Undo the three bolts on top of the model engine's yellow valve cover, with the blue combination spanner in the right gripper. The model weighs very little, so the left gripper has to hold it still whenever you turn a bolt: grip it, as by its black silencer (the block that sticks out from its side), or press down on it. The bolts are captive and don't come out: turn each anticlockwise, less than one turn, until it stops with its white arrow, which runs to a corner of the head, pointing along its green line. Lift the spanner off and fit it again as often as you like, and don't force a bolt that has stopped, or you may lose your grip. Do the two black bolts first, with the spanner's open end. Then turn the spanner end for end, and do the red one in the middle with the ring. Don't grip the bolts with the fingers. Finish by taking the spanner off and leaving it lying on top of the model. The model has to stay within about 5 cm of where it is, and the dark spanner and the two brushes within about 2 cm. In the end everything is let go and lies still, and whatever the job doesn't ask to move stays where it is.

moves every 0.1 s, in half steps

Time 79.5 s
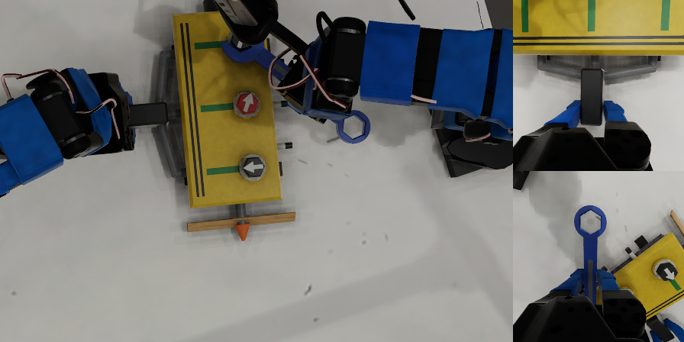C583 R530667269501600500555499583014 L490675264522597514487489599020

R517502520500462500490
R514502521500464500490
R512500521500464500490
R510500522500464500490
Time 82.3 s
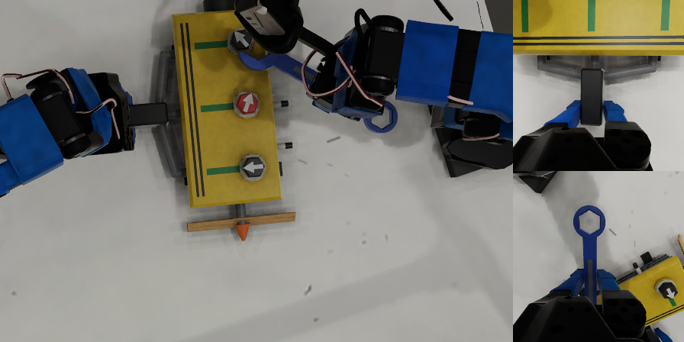C583 R535666268498600501549500587014 L490675264522597514487489599020

R493500481499518497490
R492500485501516498490
R488500484501522498490
R488498484501520498490
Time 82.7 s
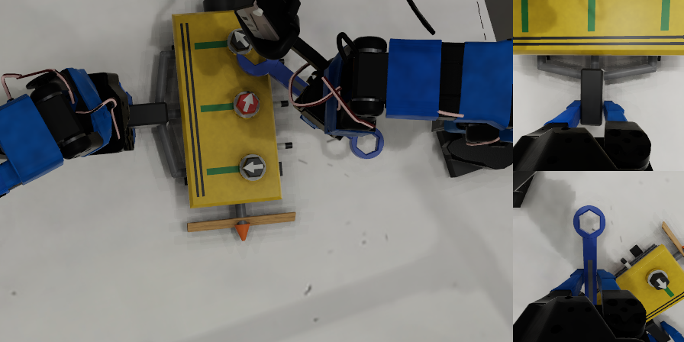C583 R532666265499600500562500578014 L490675264522597514487489599020

R495498490500510500490
R496500492500508500490
R493500489501514498490
R491500489501516498490
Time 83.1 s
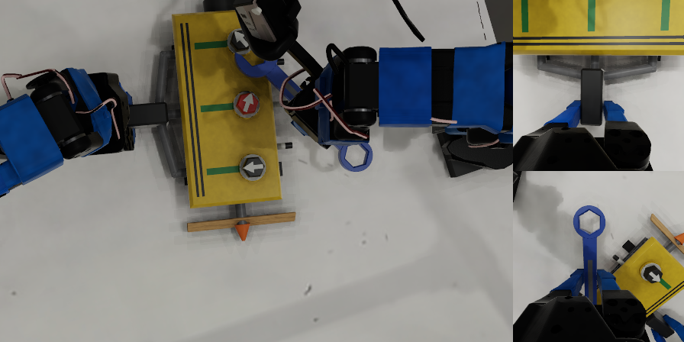C583 R530666264499600500570500571014 L490675264522597514487489599020

R491500489501516498490
R495500490501512498490
R497500495
hold
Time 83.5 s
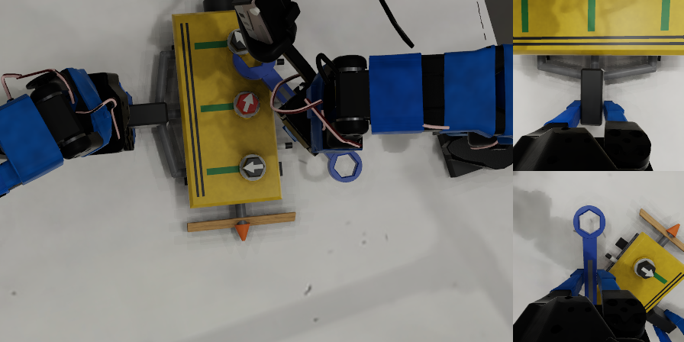C583 R529666262499600500575501566014 L490675264522597514487489599020

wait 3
R502498507
R500498515500496500490
R496500518
R491500516
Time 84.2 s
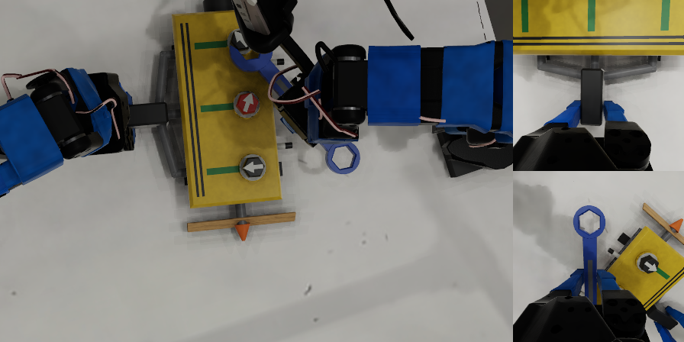C583 R528666264499600500574501567014 L490675264522597514487489599020

R492504512
R494508511
R504506514500484500490
R513502519500470500490
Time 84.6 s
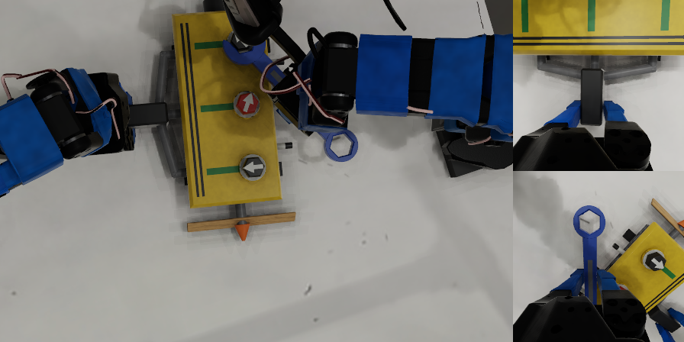C583 R528667267501600500569499573014 L490675264522597514487489599020

R517502518500464500490
R517500518499464502490
R515500519499464502490
R514500521499462502490
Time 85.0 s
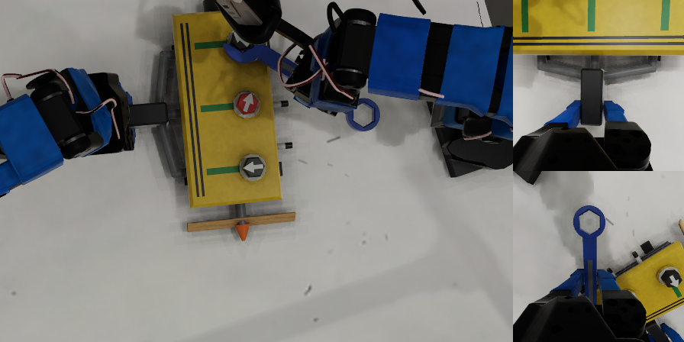C583 R532667271501600500547499588014 L490675264522597514487489599020

R512500521499464502490
R512500523499464502490
R509498524499462502490
R507500523499462502490
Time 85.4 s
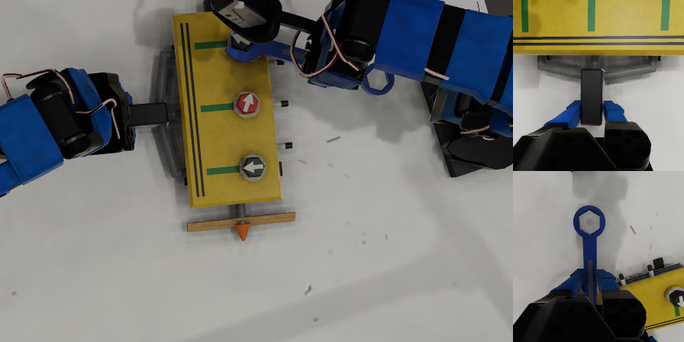C583 R534667276500600500522500598014 L490675264522597514487489599020

R507500523500464500490
R507502523500464500490
R505500525500462500490
R502500526500462500490
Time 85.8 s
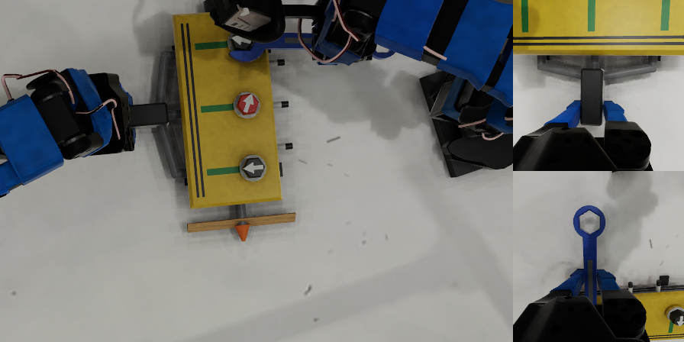C583 R535667281500600500494500600014 L490675263522597514488489599020

R500500525500464500490
R500500525500464500490
R498500525500462500490
R497500524500462500490
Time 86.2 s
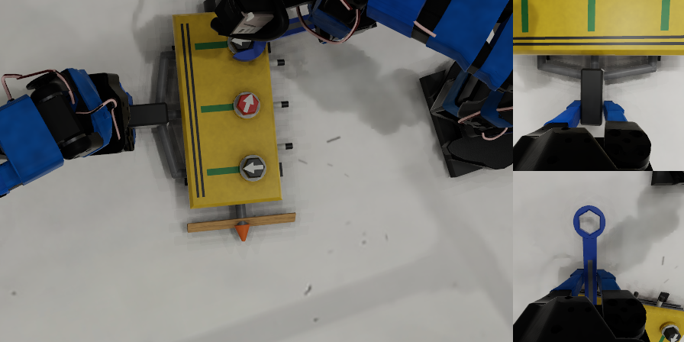C583 R534667286500600501468499595014 L490675263522597514488489599020

R498500514500478500490
R498498506500492500490
R503498490500514500490
R507500479500530500490
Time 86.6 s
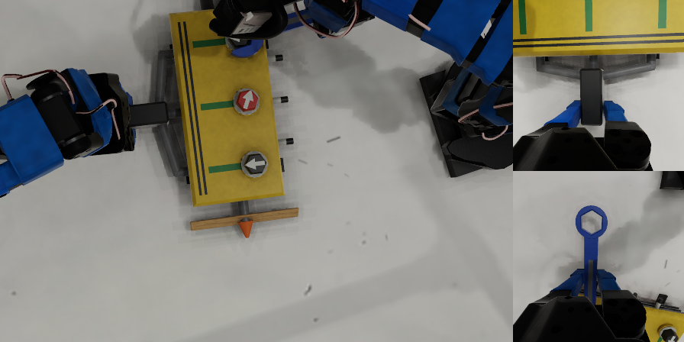C583 R534667286500600501469499595014 L490675263522597514487489599020

R516498482500528500490
R524498491500516500490
R526494489500518500490
R530492486498522499490
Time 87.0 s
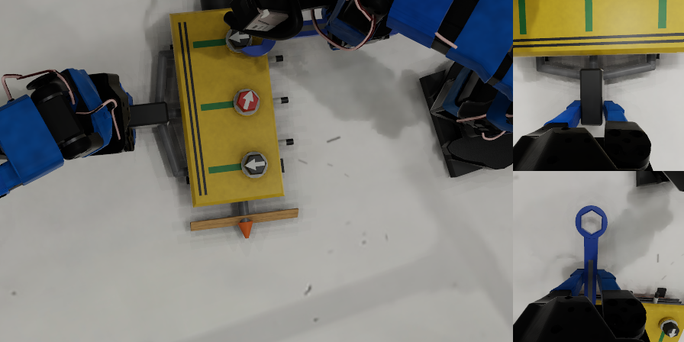C583 R538666283498600502483498599014 L491675263522597514488489599020

R514484481498530499490
R499478477499538497490
R484478459500536500490
R471480445501534503490
